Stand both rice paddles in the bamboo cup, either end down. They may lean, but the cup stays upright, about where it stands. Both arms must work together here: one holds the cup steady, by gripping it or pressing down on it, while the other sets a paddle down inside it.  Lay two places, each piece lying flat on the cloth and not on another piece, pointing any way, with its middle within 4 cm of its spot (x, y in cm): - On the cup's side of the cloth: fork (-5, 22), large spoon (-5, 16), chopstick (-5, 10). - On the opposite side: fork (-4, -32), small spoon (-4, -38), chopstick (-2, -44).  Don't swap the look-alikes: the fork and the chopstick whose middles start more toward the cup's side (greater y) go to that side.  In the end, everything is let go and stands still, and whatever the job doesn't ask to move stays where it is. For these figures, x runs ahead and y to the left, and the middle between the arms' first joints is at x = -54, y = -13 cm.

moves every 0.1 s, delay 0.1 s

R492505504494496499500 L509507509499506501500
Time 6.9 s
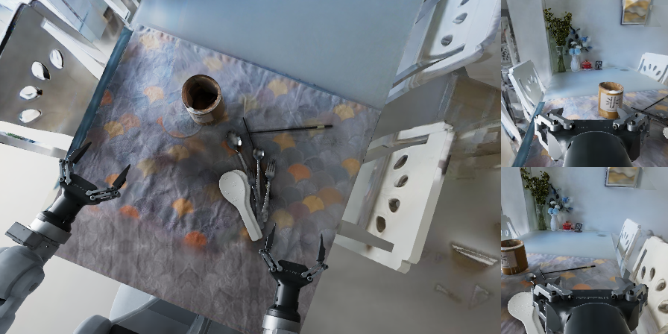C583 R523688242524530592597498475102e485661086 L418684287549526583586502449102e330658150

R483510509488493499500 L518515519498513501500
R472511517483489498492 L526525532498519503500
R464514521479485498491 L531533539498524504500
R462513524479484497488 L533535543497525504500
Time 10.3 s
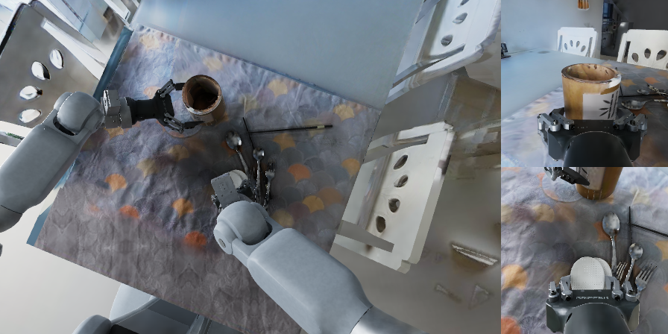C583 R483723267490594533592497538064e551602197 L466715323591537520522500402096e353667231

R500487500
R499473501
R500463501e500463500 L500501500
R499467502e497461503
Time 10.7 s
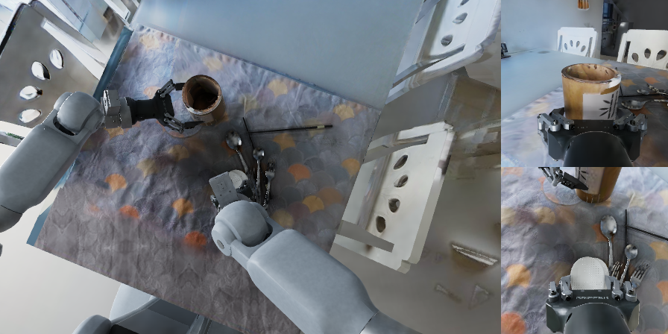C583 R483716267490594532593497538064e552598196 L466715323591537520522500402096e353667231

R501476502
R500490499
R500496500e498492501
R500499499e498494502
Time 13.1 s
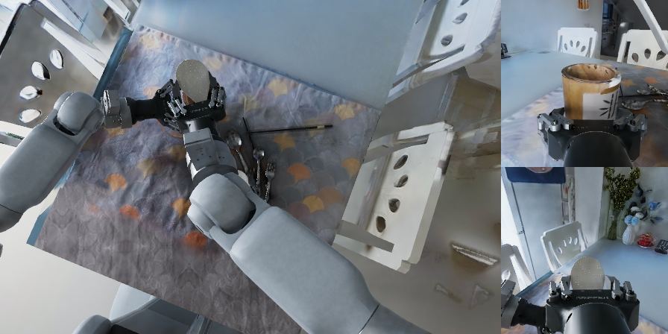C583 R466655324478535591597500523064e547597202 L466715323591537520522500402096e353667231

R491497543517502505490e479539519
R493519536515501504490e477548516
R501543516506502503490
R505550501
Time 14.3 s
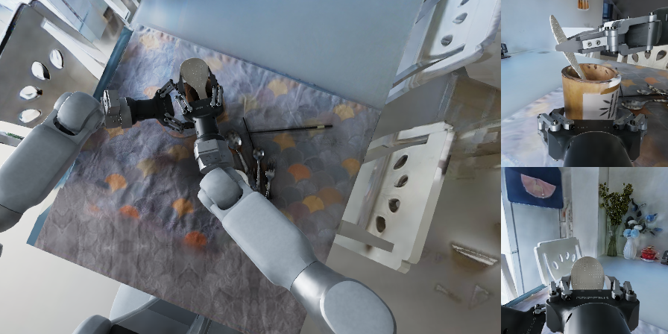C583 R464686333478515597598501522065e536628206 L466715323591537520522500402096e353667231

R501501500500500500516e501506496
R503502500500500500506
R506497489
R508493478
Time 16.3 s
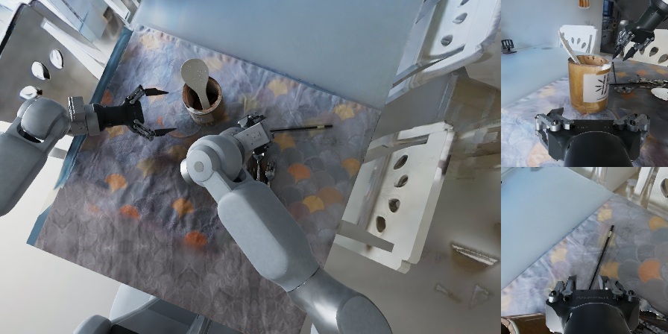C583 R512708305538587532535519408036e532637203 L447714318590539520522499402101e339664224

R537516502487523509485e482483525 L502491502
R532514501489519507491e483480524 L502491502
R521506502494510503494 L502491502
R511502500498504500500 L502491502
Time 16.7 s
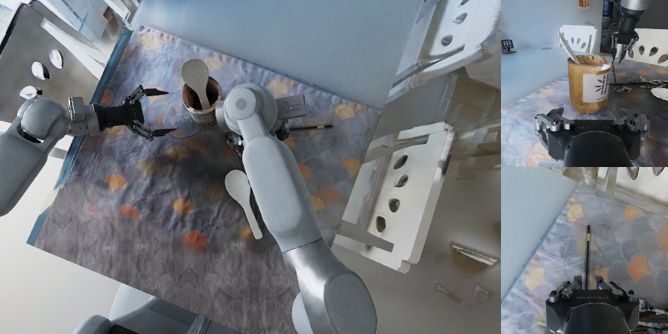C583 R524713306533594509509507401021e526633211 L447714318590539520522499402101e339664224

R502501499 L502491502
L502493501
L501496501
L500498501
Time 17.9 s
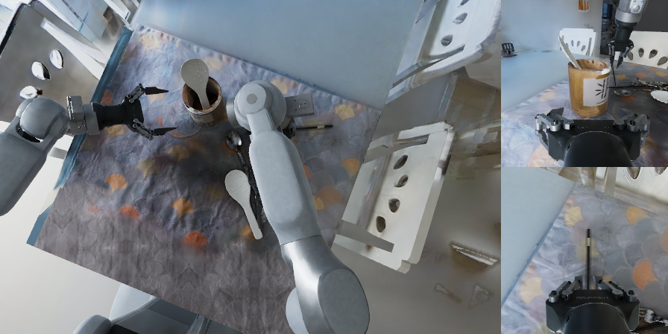C583 R527721306534594509508506401020e523634212 L448711319591537520522499402101e339664224

R505515501e498498503
R503510500e501495502
R504503501500499499480
R502503499500500500480
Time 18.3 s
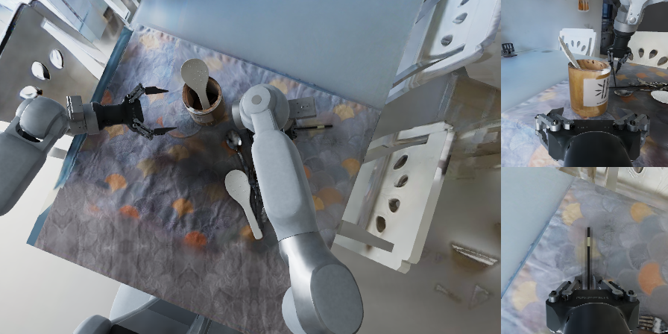C583 R528725307534594509509506401016e522634213 L448711319591537520522499402101e339664224

R500503499500500500489
R500502499
R500502499
R499502499
R499496499
R499489499
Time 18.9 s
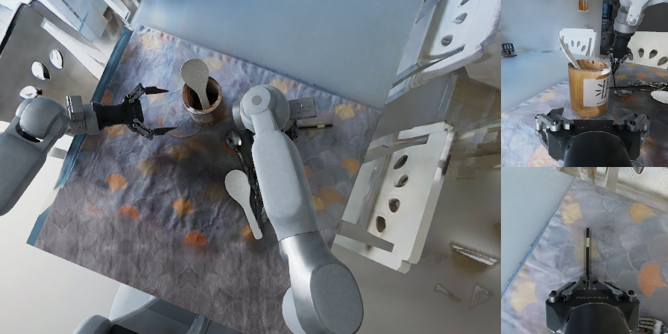C583 R529725307534594509509506401004e523633213 L448711319591537520522499402101e339664224

R500475500
R500463502
R499466504
R498475504e511480502
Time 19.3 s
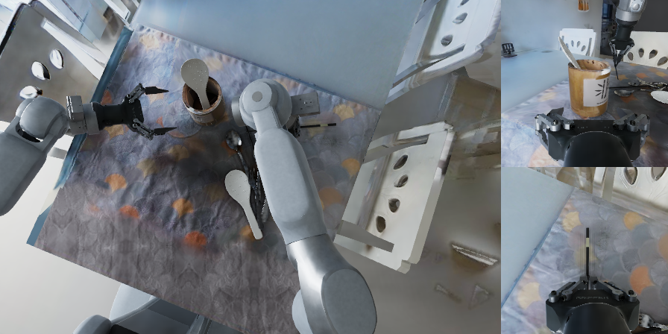C583 R529715306534594508509506401004e526630213 L448711319591537520522499402101e339664224

R499488501e507486502
R504494502
hold
hold
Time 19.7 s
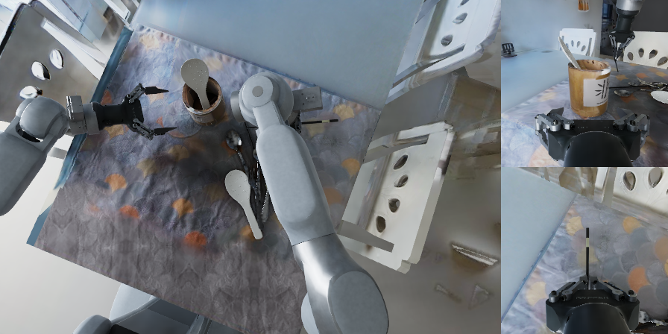C583 R529710307534594509509506401004e529626213 L448711319591537520522499402101e339665224

hold
R504500492500494500496 L505501491495494503500
R508500483500488500496 L510501482490488505500
R515501471499482500496 L519498467485483507500
R517501466499477499496 L524496461482479508500
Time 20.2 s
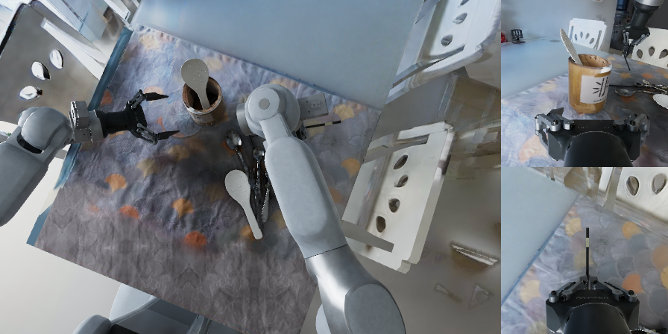C583 R532710300532594514524506403004e538625204 L449714314582549530540488409101e337666219

R518501463499475499496e545486457 L533491456482479508490
R516501462498475499496e541482456 L535491457482478508490
R518498462498476499496 L535500453480477512479e496475552
R517498463499476499496 L540507440475474515484e529493547
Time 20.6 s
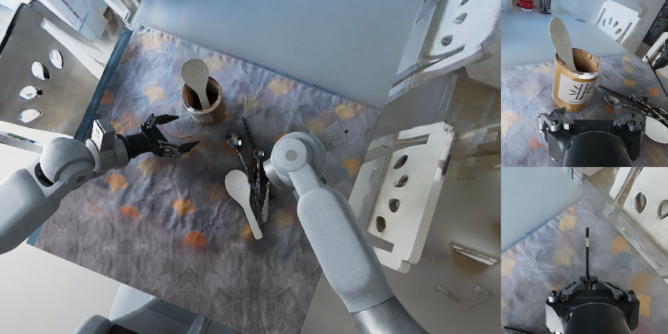C583 R539711287528594521554503416004e552621189 L459710304570559539562475426091e338667217

R518499463499476499496 L545511431471471517473e566517531
R517500462499476499496 L550510424468470519481e598530519
R519500463499476499496 L556509416466469519472e620530513
R519502462498476499496 L559506412464468520481e615499547
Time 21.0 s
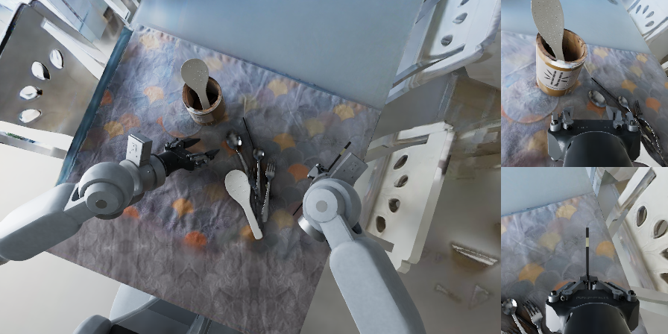C583 R547711270519594530583501444004e563615168 L474711290549577541585467460057e356666230

R515517469499482500496 L560505410463468520471e603447595
R511531476499488500496 L554503417466470520480e596403615
R504535484498494500496 L533506442475474521478e582410584
R503530493 L519507466482476519487e571429548
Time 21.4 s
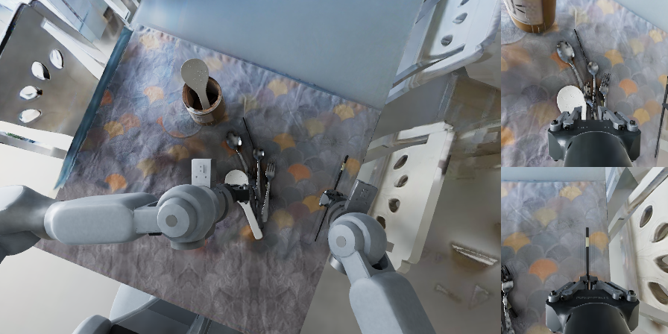C583 R552721260513594531593500462004e566613158 L496711258522596514597477507026e385655250

R500516500500500500516e499497509 L508504495494488509492
R500506500500500500516e500491508 L498506506500497503500
R500500500500500500513 L500500500500500500500
R500500500500500500505 L500500500
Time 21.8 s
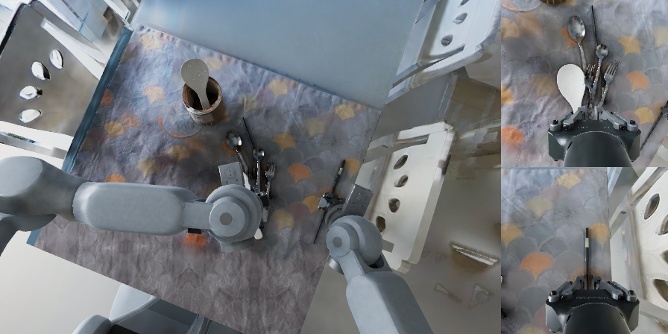C583 R552725260513594532593500462018e565614159 L498712257513599511597485517019e398641259

hold
L499501501
L500501499
hold
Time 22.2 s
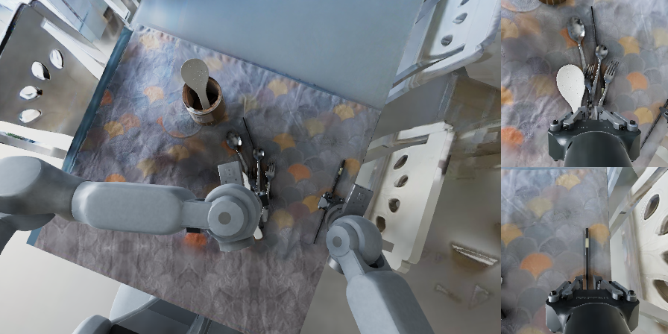C583 R551725260513594532592500462019e566612159 L498712257514598511597484517019e397641259

R500485500
R500470500
R501460504
R500460504
R500475503
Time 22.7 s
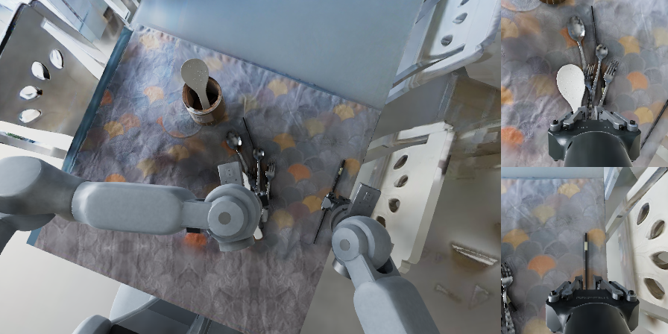C583 R551712260513594531592500462020e567609157 L498712257514598511597484517019e397642259

R500490503e501492500
Re500495502
hold
R499498502
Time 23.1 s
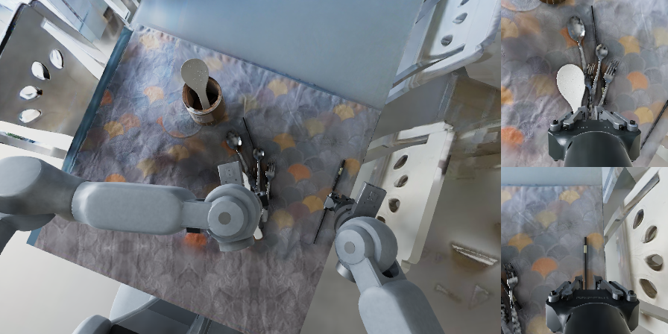C583 R552710260513594531592500462020e567606156 L498712257514598511597484517019e397642259

R499499502
R499499501
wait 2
L504515502500503502500
L507529503501506502500
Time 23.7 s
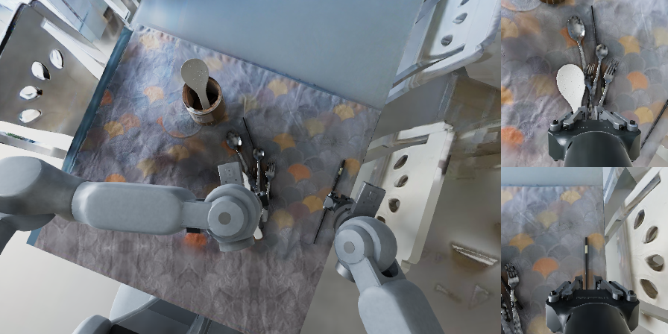C583 R551710260513594532592500462020e567606156 L499712257514598511597484516019e398642259

L503532504500503502500
L500525505e505492504
L501515504e504486508
L499509506
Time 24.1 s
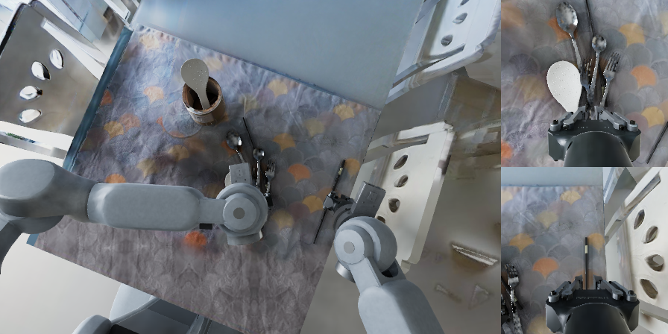C583 R551710260513594532592500462020e567606156 L501723257513599509598486512019e401642258

L499505503501499500482
L499502501501499500482
L499500500500500501491
L499500500500500501494
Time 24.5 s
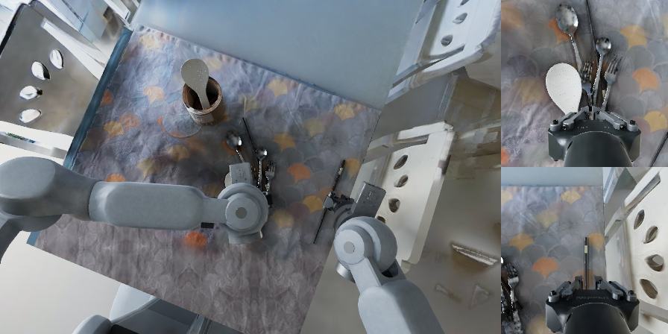C583 R551710260513594532592500462020e567606156 L501725258513599511598486512007e401640259

L499500501500500500494
L498500502500500500494
L498494502
L499488501
L500473501e501481510
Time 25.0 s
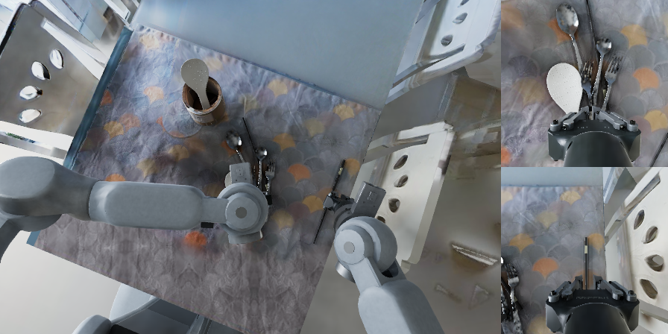C583 R551710260513594532592500462020e567606156 L500724258512599510598486512007e401639260

L501463501e501476513
L501467503
L500477500
L499488500
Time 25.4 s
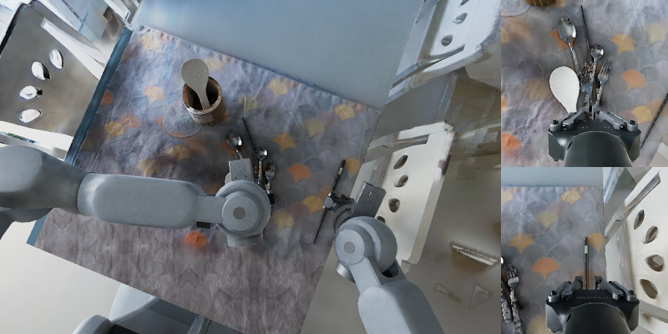C583 R551710260513594532592500462020e567606156 L501712258513599510598486512007e402633263

L500495501
hold
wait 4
R488501497501498500500 L484500508500502499494
R477502494501496500500 L469500515500503499494
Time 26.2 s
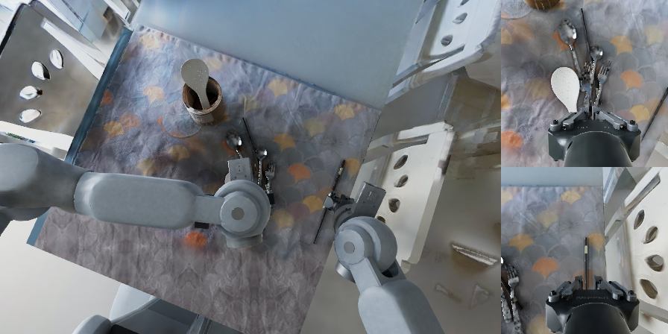C583 R551710260513594532593500462020e567606156 L500710259513599510598486511007e399632264

R458506487501494500500 L452500523500505498494
R448508483502492499500 L446499523500508496494
R440509480501490500500 L440499527500508497494
R440508480501490500500 L441499524499508497494
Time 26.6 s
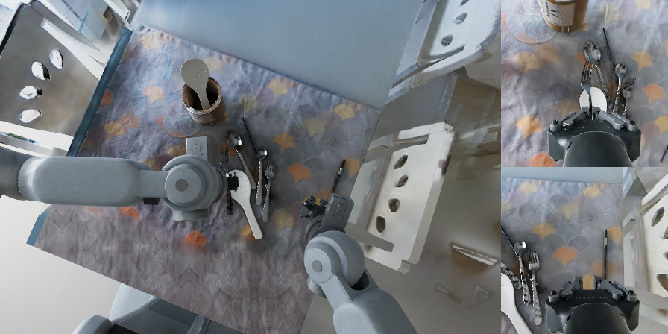C583 R535711257512592537595500470020e567608155 L479710270516598509599483504007e376630267

R440507481502491500500 L442498525500508496494
R440508480502491500500 L441499526500507497494e436494484
R451507483501492500500 L441500526500507497494e441495479
R462506486500494500500 L441500527500507496494
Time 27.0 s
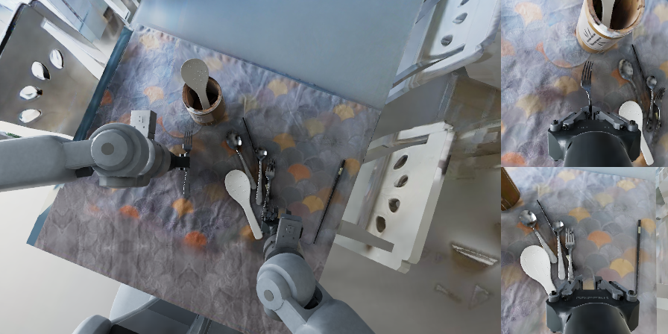C583 R511713250507591542599500483020e566611159 L451710283522597506597478491007e347625262

R481504493500497500500 L439500528500507497494
R491503496 L440500529500507497494
R499502498 L440501530500507497494
R499502498 L437501532499506498494
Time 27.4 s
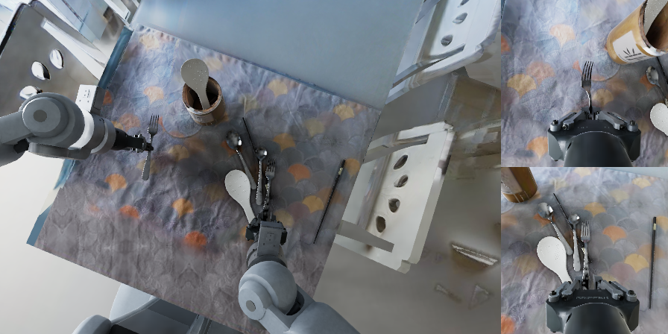C583 R506713249506590542599500485020e565613161 L426710294528596503594474479007e329616255

R499502498 L437501531499506498494
R499502498 L430501534500506499494e512387515
R499502498 L422512534500507499494e522402515
R499502498 L409520540500506499494e524426513
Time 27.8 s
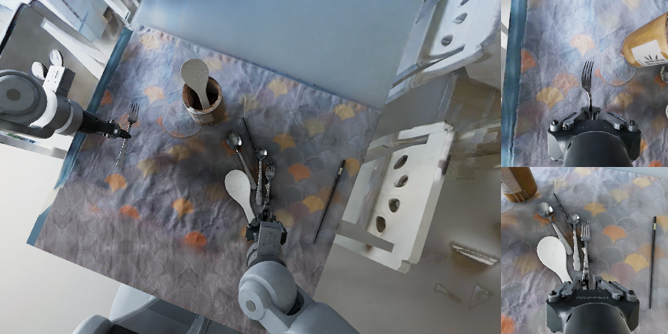C583 R506714248506591542599500485020e565613161 L415712301533595498590468471007e327596257

R500501499 L419527535501503501494e524454512
L440532526501500503494e524480513
L474523512501499503494
L500512502
